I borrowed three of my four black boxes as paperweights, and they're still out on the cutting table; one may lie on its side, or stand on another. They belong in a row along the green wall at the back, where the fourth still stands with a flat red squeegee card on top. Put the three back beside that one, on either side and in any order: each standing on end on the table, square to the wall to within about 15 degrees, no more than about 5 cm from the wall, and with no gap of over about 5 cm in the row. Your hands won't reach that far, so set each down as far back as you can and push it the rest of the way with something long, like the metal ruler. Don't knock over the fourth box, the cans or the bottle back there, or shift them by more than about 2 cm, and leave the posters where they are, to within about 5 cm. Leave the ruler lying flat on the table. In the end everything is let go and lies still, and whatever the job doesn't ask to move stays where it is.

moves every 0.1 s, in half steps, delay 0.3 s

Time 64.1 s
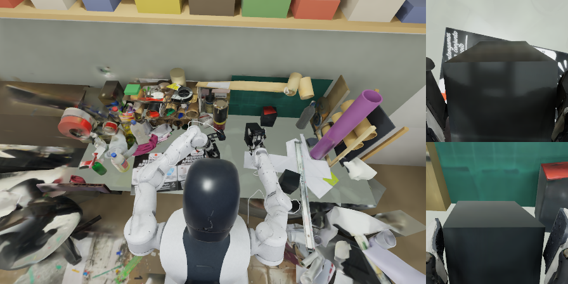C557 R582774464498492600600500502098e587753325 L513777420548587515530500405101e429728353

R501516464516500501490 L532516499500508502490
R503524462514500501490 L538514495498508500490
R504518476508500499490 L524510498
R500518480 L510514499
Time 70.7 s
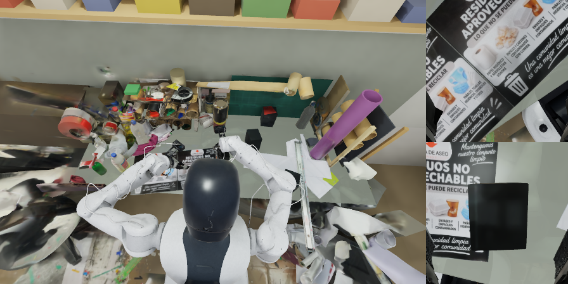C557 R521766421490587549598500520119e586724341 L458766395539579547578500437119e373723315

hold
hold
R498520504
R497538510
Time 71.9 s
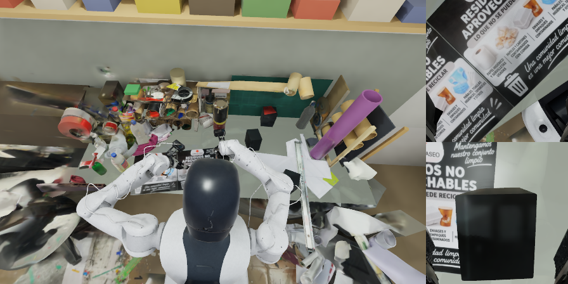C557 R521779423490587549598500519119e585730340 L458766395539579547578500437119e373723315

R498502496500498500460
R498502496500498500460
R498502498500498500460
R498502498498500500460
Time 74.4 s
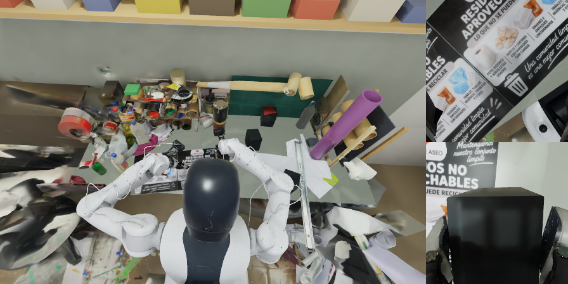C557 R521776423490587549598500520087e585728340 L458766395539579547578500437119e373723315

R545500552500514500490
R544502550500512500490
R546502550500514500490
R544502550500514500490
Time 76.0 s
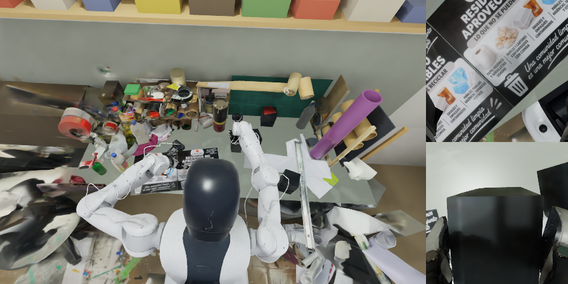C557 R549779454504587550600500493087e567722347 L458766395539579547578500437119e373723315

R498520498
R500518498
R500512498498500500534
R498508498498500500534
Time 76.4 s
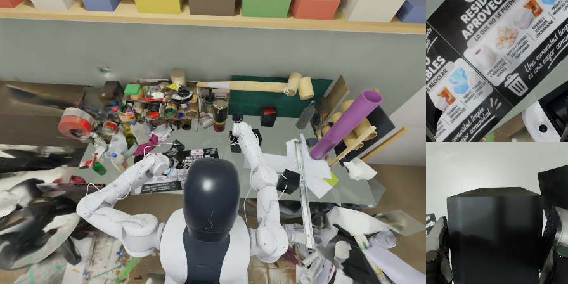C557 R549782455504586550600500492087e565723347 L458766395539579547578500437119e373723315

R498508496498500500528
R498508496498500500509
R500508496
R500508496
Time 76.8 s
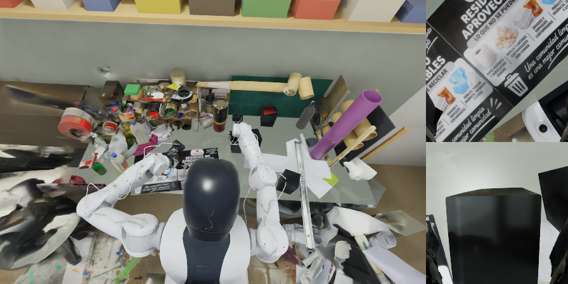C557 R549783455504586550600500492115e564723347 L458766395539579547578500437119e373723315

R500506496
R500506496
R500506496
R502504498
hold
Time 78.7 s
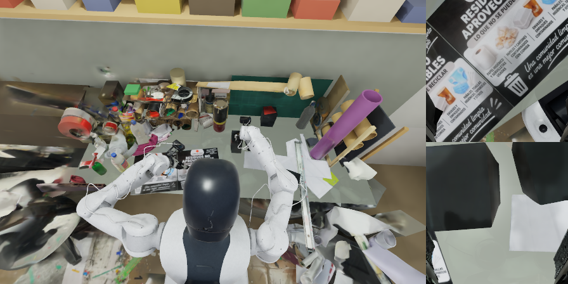C557 R560773441506587549599500487119e590724339 L458766395539579547578500437119e373723315

R550496452500506500500
R552498451500506500500
R552498451502506500500
R552498449500506500500
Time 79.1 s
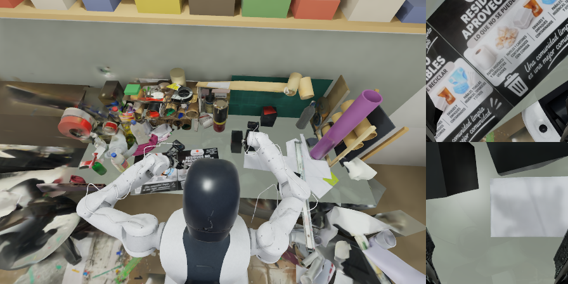C557 R571772430508587549599500484119e602725330 L458766395539579547578500437119e373723315

R552498449500506500500
R554496451500506500500
R554496451502506500500
R552496451502506500500
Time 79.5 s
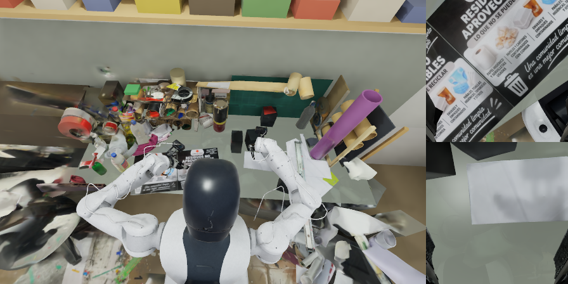C557 R581772420510587548598500480119e611726321 L458766395539579547578500437119e373723315

R552498449500506500500
R554498449500508500500
R554496451502508500500
R554496451502506500500
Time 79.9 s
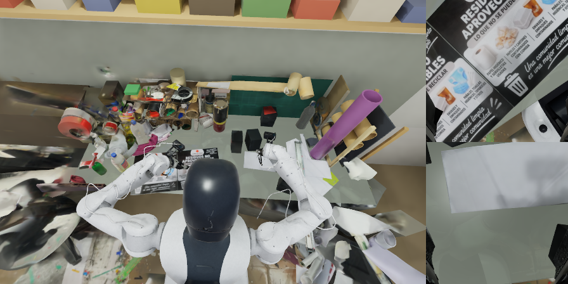C557 R592772410512587548597500476119e619724310 L458766395539579547578500437119e373723315

R554496449500506500500
R554496449500506498500
R554496451500506498500
R554498451500506500500
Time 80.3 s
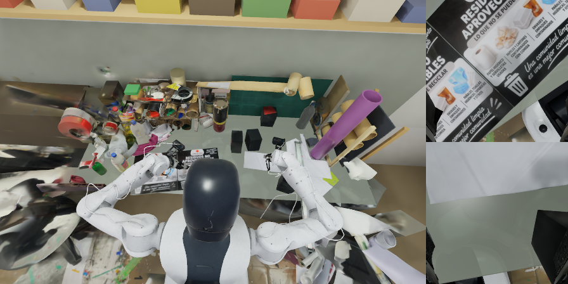C557 R602772399514587548596500471119e625722298 L458766395539579547578500437119e373723315

R554496451502506500500
R534496469
R530498473500504498500
R530498471
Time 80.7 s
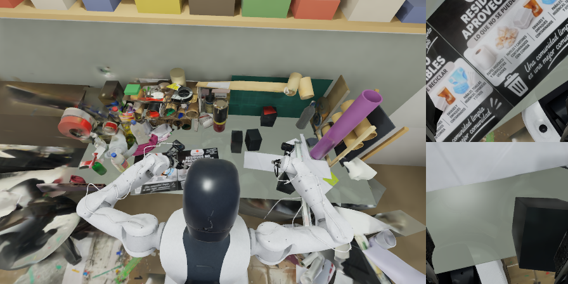C557 R613771389516587547595501468119e628717286 L458766395539579547578500437119e373723315

R534496471500504498500
R521498482
R515500485500502500500
R517500485
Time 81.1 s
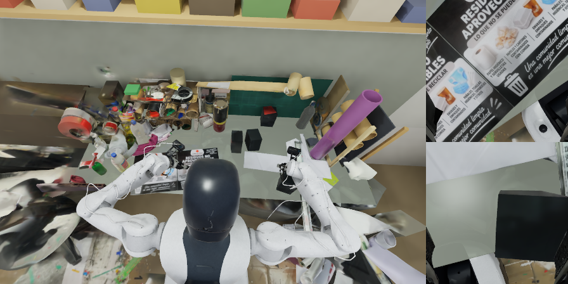C557 R619771383517587547594500465119e629713278 L458766395539579547578500437119e373723315

R519500484
R515500487500502500500
R511500489
R511500489500502498500
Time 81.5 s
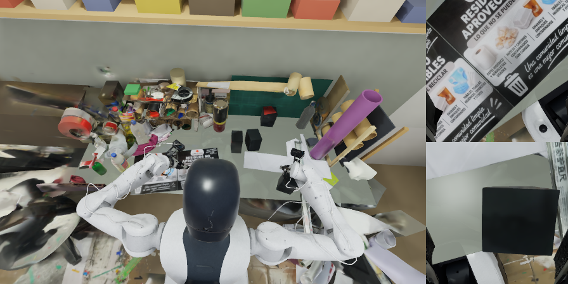C557 R622770380518587546593500464119e629711274 L458766395539579547578500437119e373723315

R511500489
R511500491
R508500495
hold
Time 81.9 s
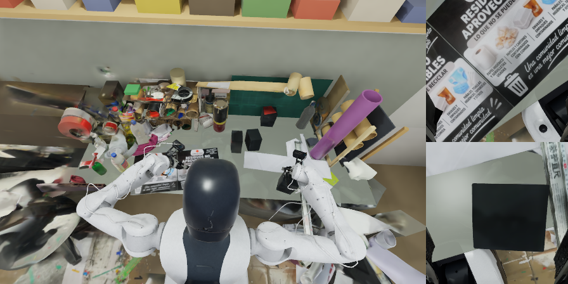C557 R625771377518587546593500463119e629710272 L458766395539579547578500437119e373723315

hold
hold
R506518503
R513538507
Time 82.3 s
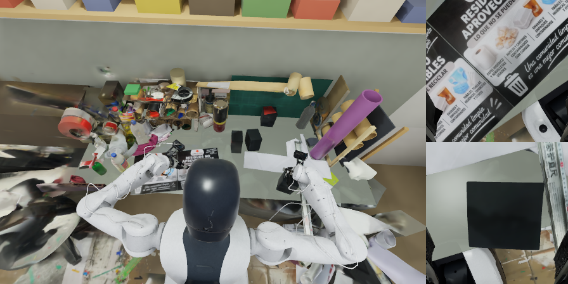C557 R626771377519587546593500463119e629709271 L458766395539579547578500437119e373723315

R510550505500502502500
R506550503
R504546502
R500542500
R498540500
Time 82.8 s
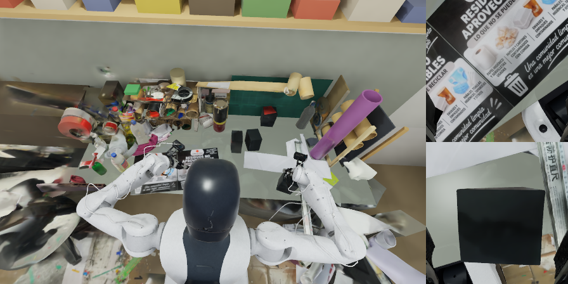C557 R628778378519586547593500462119e629710272 L458766395539579547578500437119e373723315

R498540500
R498524500498500500460
R498508500498500500460
R498502500500500500460
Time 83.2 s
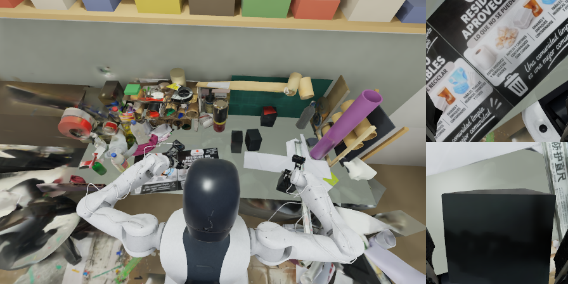C557 R628786378519586547593500462119e629711274 L458766395539579547578500437119e373723315

R498502500500500500460
R498502500500500500460
R498486500
R498470500
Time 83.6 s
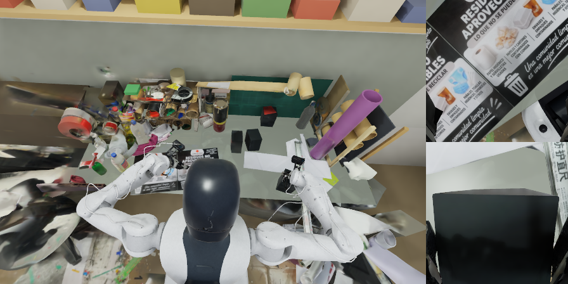C557 R628788378519587546592500462112e629712274 L458766395539579547578500437119e373723315

R500456502
R507444509
R507460511
R505478510
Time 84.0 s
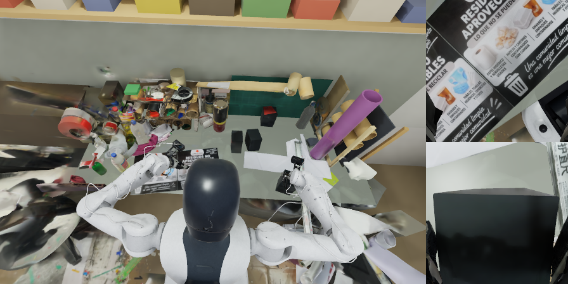C557 R627786377518588544593500462112e629711274 L458766395539579547578500437119e373723315

R503486508
R503488508
R505488508
R505486508
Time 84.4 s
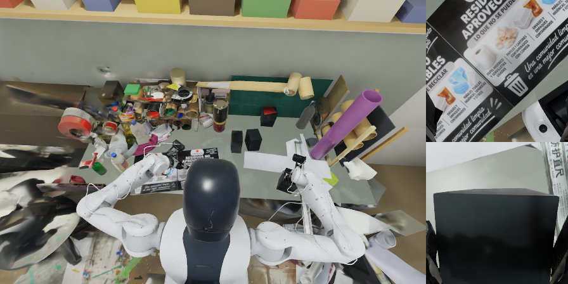C557 R628782377518587545593500462111e629711273 L458766395539579547578500437119e373723315

R502490506
R502494504
hold
hold
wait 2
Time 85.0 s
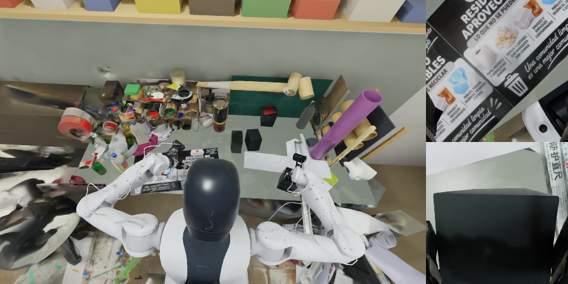C557 R628780378519587546593500462111e629711274 L458766395539579547578500437119e373723315

R506500526500496500490
R512500549500492500490
R511500563500490500490
R512500565500490500490
R512500567500490502490
R512500567500490502490
R512500567502490502490
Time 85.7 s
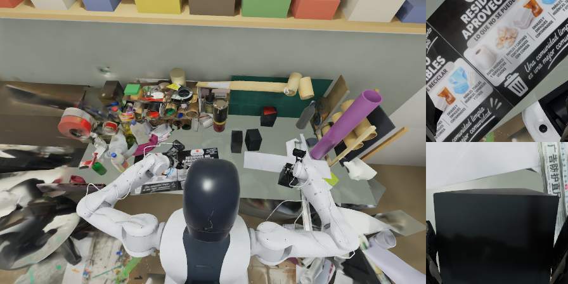C557 R631780387517587547595499468111e628715281 L458766395539579547578500437119e373723315

R512500567502490502490
R514500565500490500490
R512500567500490500490
R510500567500490502490
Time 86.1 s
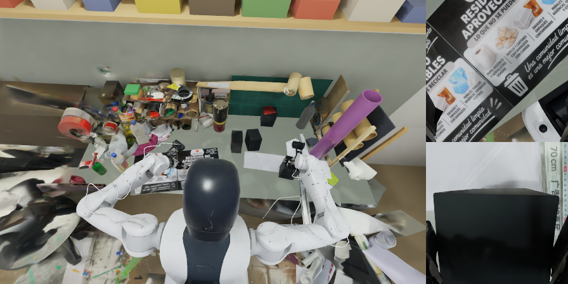C557 R634780401512587548597500476111e626720292 L458766395539579547578500437119e373723315

R512502565500490502490
R512502565500490502490
R511502561498492500490
R505500538
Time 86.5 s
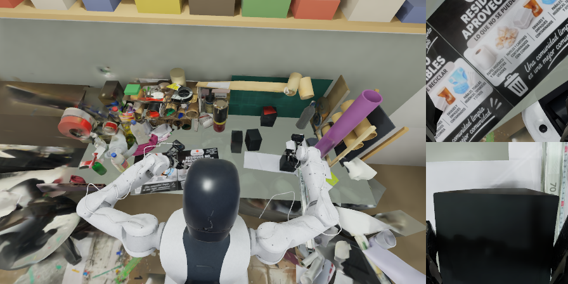C557 R637780414508587549599500484111e621723306 L458766395539579547578500437119e373723315

R503506530500496502490
R505514530500494500490
R503516530500496500490
R498510522
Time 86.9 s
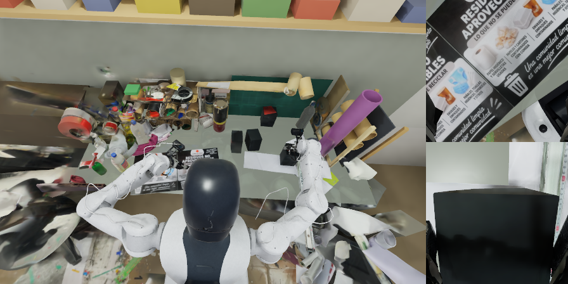C557 R639780424506587550599500489111e614723318 L458766395539579547578500437119e373723315

R499512512
R499516506
R496518504
R494518502498496500490
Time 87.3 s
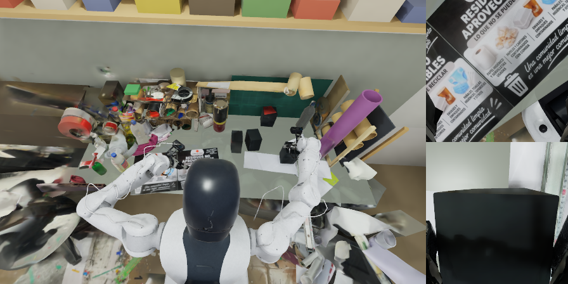C557 R640783429504586550600500492111e608723325 L458766395539579547578500437119e373723315

R494520502
R496518504
R496512504
R496506502500500500514
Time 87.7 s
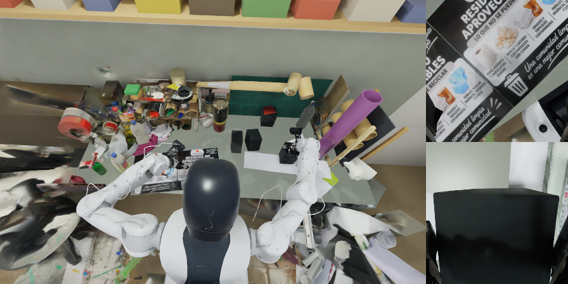C557 R641786430504587550600500493111e606723327 L458766395539579547578500437119e373723315

R496506498500500500510
R494506499498498500508
R498510494
R496508496
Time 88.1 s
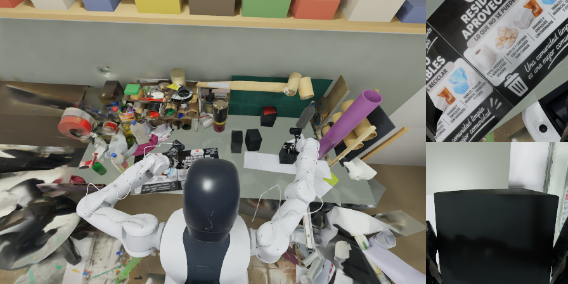C557 R641787431504586551600500493115e605723329 L458766395539579547578500437119e373723315

R496504498
R498504498
R500504498
hold
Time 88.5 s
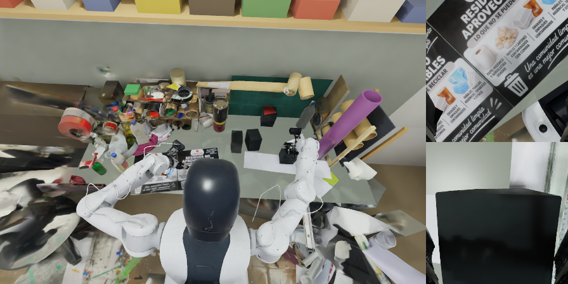C557 R640787431503587550600500493119e605723329 L458766395539579547578500437119e373723315

hold
hold
hold
R499474494
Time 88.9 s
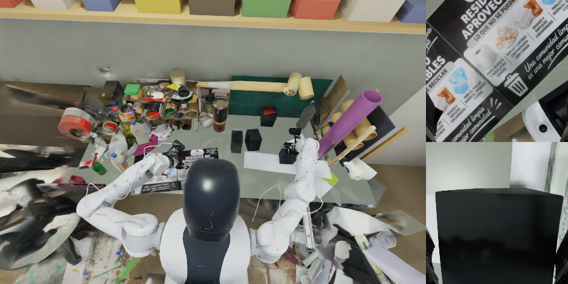C557 R640788430503587550600500493119e605723328 L458766395539579547578500437119e373723315

R499448486
R504444472504500500462
R507454459506500499462
R509484441506500498474
R510500433506500498493
R510508427506500499500
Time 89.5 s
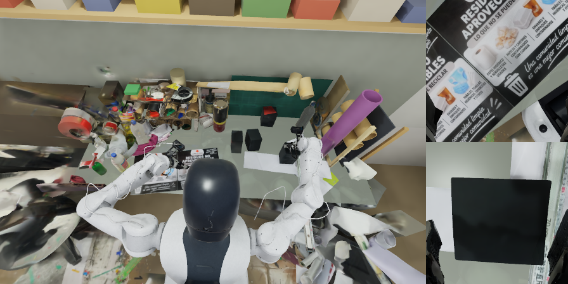C557 R640779426503586550600500493098e612722320 L458766395539579547578500437119e373723315

R510508429506500499500
R510510427506500498500
R510508429506500498500
R510512427504500500500
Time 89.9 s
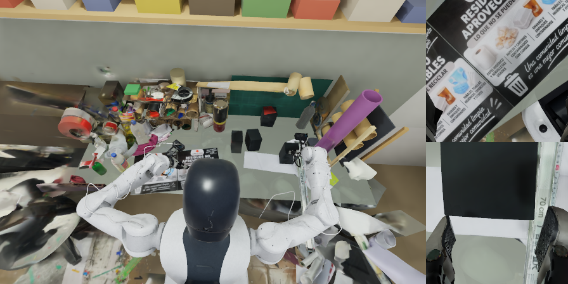C557 R641778413504584554600500493082e623722302 L458766395539579547578500437119e373723315

R510514429504500500500
R510520427504502498500
R510522427504502498500
R510526427504500498500
